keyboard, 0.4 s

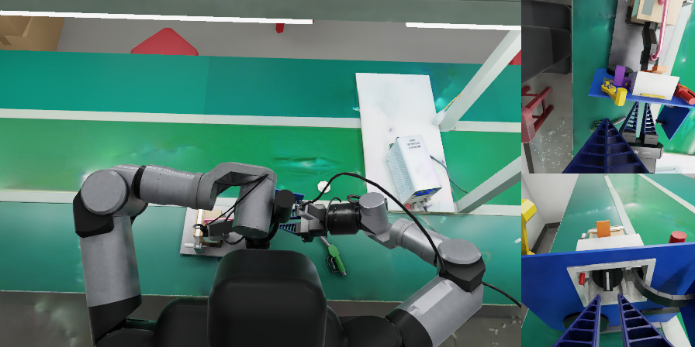R 65 1062 320, -93 36 7, 10 6 99, 21. L 4 910 232, -3 100 0, -10 -1 99, 0. Camera 1227, 1 91 41, 100 -1 0

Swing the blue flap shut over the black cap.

R> d37 r2 w18 i11 e2 l3 x1
